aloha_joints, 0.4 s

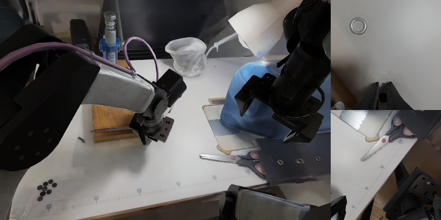R joints -25 61 69 -91 4 29, 136 -306 228, 8 -11 -99, -81 -58 1, 89. L joints -53 124 81 -27 -7 -16, 297 -134 14, 30 -20 -93, -59 -81 -2, 8. Camera -78 7 563, 62 -27 -74, -25 -96 14
[-0.929, 2.162, 1.411, -0.469, -0.118, -0.279, 0.09, -0.433, 1.067, 1.197, -1.585, 0.072, 0.511, 0.99]

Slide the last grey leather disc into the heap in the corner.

[-0.907, 2.013, 1.144, -0.404, 0.023, 0.121, 0.08, -0.433, 1.067, 1.197, -1.585, 0.072, 0.511, 1.00]
